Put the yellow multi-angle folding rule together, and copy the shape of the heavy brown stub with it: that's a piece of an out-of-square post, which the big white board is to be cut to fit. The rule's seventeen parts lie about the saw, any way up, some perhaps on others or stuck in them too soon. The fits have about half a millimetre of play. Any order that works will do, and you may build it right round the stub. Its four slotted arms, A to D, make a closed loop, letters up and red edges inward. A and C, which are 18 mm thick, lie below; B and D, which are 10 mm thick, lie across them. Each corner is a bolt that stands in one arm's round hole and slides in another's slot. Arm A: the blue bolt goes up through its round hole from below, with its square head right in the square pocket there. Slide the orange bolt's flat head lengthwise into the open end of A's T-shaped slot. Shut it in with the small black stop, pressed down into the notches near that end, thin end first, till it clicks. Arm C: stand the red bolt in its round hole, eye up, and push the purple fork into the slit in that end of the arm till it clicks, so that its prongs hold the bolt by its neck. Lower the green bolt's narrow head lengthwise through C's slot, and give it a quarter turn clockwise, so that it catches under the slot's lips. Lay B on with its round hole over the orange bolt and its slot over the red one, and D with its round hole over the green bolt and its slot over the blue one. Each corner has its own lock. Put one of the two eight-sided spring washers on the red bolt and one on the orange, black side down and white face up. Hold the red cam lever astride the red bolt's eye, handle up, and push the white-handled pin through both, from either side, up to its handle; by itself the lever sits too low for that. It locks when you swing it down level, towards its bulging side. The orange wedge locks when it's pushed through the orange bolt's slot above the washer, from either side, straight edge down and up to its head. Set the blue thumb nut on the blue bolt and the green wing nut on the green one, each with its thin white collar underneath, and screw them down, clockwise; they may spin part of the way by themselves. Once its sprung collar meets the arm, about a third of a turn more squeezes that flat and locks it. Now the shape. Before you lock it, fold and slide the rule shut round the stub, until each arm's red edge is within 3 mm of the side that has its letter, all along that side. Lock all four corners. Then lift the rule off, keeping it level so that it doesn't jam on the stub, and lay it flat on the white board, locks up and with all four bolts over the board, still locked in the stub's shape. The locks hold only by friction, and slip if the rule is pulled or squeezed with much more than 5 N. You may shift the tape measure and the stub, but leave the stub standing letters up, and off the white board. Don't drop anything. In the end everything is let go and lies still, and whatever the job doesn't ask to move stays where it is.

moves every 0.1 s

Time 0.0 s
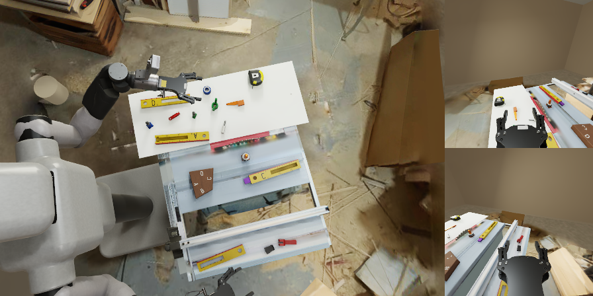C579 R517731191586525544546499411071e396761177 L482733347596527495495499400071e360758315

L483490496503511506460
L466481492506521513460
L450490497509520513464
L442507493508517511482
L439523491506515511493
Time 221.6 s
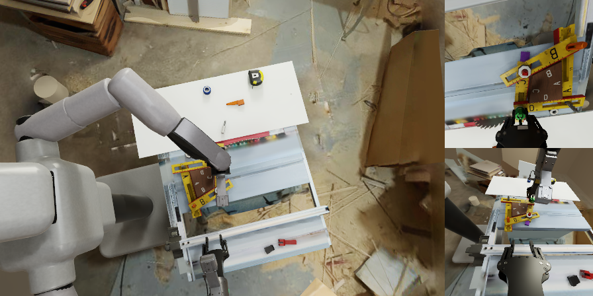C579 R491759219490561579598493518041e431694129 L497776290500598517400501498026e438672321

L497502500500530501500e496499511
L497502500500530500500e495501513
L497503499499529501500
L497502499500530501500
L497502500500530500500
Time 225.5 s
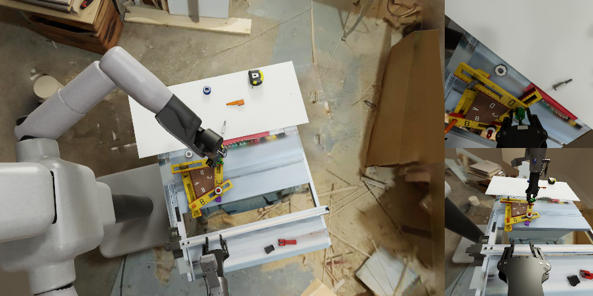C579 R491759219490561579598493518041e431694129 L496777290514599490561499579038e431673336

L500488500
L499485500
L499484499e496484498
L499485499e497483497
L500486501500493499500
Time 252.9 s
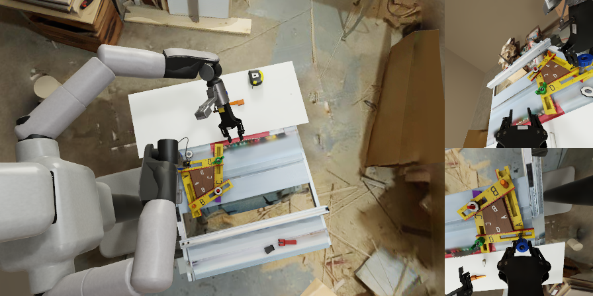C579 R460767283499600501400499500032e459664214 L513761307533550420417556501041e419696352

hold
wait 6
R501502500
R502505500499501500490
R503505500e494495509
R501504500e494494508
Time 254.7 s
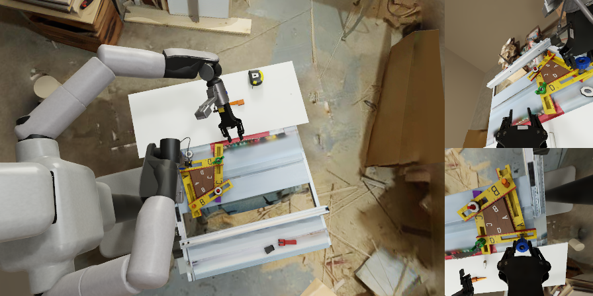C579 R461769284500600500400500501032e457663216 L513761307533550420417556500041e419696352

R499512499e497501508
R499513499e497501507
R500509499
R500507500
R499506500
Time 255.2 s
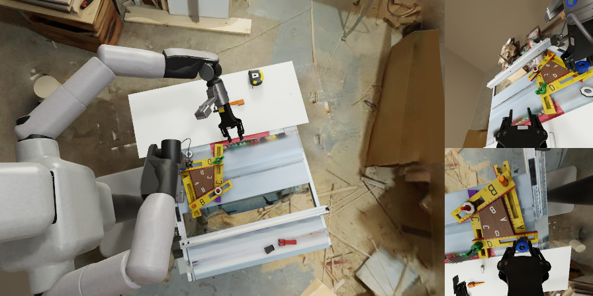C579 R461773284500600500400500501032e457664219 L513761307533550420417556500041e419696352

R499506500
R500507500
R499508500
R500507500
R499505500
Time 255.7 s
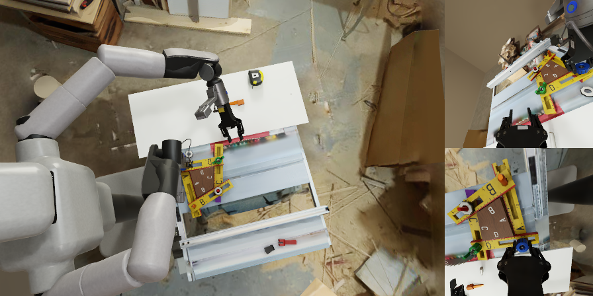C579 R461775284499600500400499502032e457665219 L513761307533550420417556500041e419696352

R499505499
R499505499
R499505500
R499505500
R499505499
R499505499
R499505499
R499505499
R499505500
R499505500
R499505499
R499505499
R499503499500508500506
R499501500500515499500
R500502499499522499500
R500502499499527499500e498499502
R501502499500529499500e501502499
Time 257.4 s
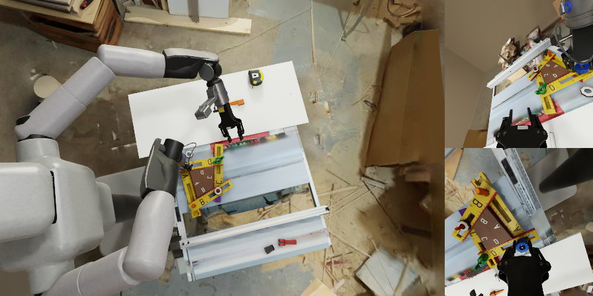C579 R461775284500600500408500538032e456663220 L513761307533550420417556500041e419696352

R499503500500530501500
R500503499500530500500
R500503498500529499500e506507493
R500503497499529500500e513515487
R497503499500530502500
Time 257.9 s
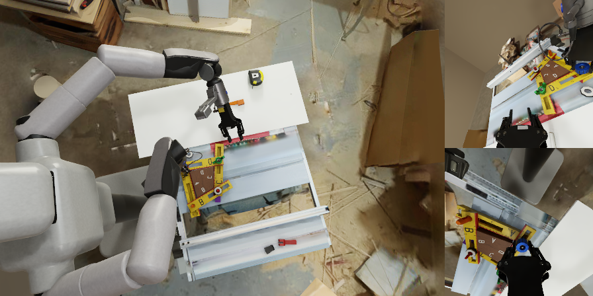C579 R461775284500600500438500578032e457664218 L513761307533550420417556500041e419696352

R498503499500530501500
R499502498500529500500e512519486
R499502498500529500500e514523484
R496503499501530502500
R497503499500530502500
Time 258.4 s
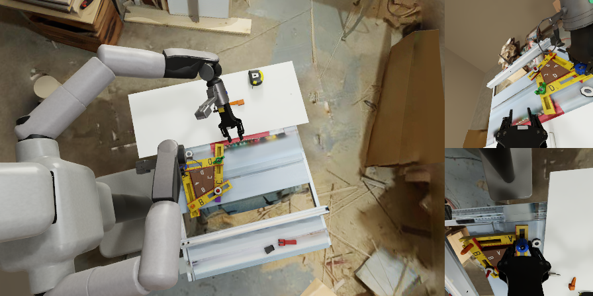C579 R461775284500600501495499600032e461670213 L513761307533550420417556500041e419696352

R498502499500529501500
R498502499500530501500e507515492
R497502499500530501500e507518491
R496502499500530502500
R497502500500529502500
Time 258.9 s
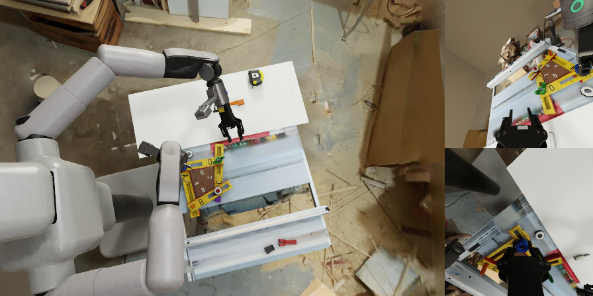C579 R461775284500600501549499587032e463676210 L513761307533550420417556500041e419696352

R497501500500529501500
R497501500500530501500
R497502500501526501500e505523492
R497502500501522502500e505524492
R496502500500516502500
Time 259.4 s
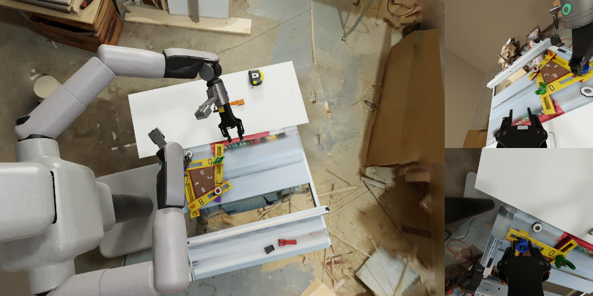C579 R461775284501600501583499556032e465683208 L513761307533550420417556500041e419696352

R497502500500512502500
R497502500500506501500
R498501500
R498501500
R498501500
R498501500
R498501500
R498501500
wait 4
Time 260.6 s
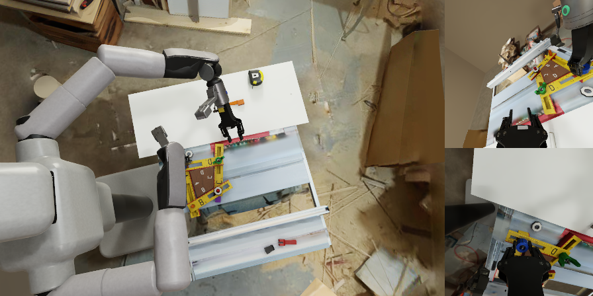C579 R460776284500600501587500549032e465686208 L513761307533550420417556500041e419696352

R499500500500500500514
R499500500500500500513
R500500500500500500509
hold
hold
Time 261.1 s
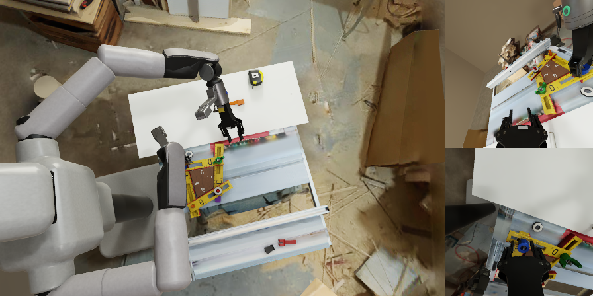C579 R460776284499600501587500549044e465686208 L513761307533550420417556500041e419696352

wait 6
R500496500
R500492500
R501488500
R501486500
R501484500 L495487497502491507500
R501484500 L489475495505481514500
